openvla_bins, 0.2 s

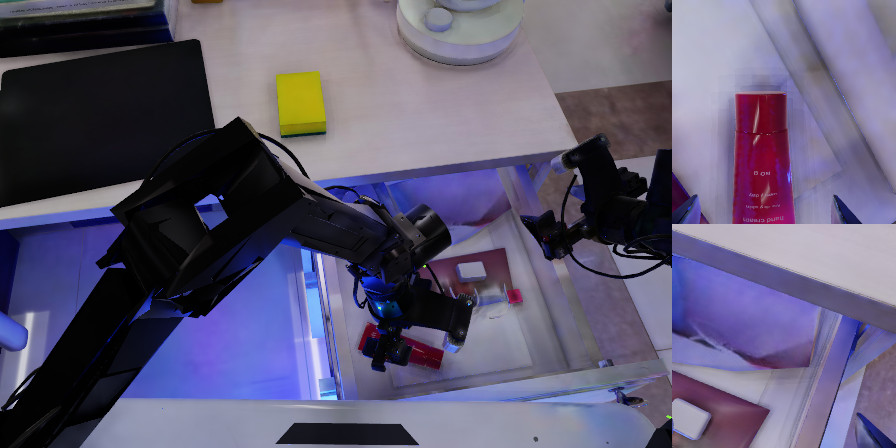R 297 -25 732, -39 -19 90, 85 -45 27, 86. L 99 163 749, 29 66 69, -35 75 -56, 60. Camera 616, 0 -50 -87

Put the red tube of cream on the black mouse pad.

128 128 128 128 128 128 255 132 137 138 128 128 128 175
